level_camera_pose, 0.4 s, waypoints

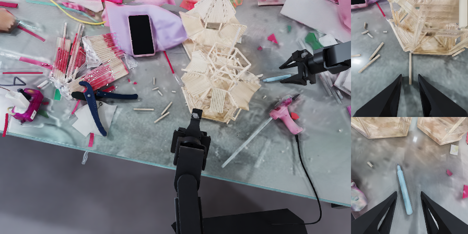R 413 679 498, -61 77 17, 4 -18 98, 51. L 83 686 275, 12 71 69, 99 0 -17, 35. Camera 699, 5 90 43, 100 -5 0
R603670374439577517504482598051 L521672319512571569599500483035

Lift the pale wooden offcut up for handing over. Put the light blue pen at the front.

R604672373439577516504483599050 L521674318512572568599500483035
